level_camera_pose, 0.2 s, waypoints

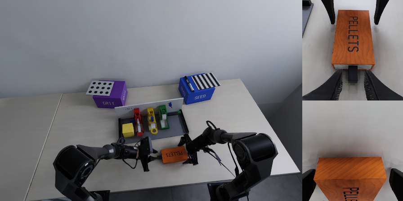R 149 853 291, -49 87 -8, 15 -1 -99, 95. L -5 811 268, 76 64 11, 14 0 -99, 29. Camera 874, -2 79 62, 100 3 0
R537713323451587492515499401095 L499703317576564511514500401029

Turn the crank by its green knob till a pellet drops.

R541704325450587495511500401096 L499703317576564511514500401030
